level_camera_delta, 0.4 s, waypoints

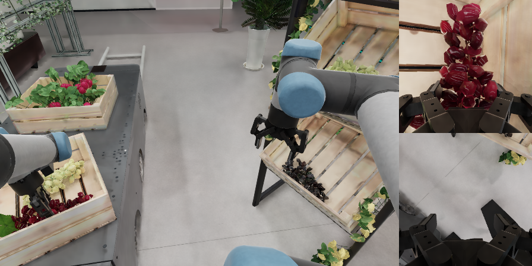R 211 449 502, -2 100 0, 82 2 -57, 85. L -468 660 444, 33 92 -19, 53 -35 -77, 69. Camera 738, 0 61 80, 100 0 0

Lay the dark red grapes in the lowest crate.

R500500500 L502355513500500500460
